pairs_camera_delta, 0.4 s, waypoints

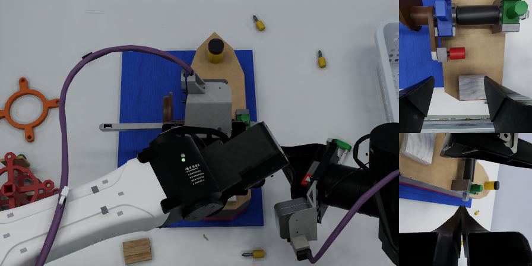R 116 32 753, -85 -18 50, -16 -81 -57, 0. L 8 52 763, 2 -26 97, 100 0 -2, 65. Camera 860, 1 -37 -93

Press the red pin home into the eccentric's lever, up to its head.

L: position x=-9 y=-12 z=+1 rotation rx=+3.5 ry=-2.3 rz=-0.6 grip=+1
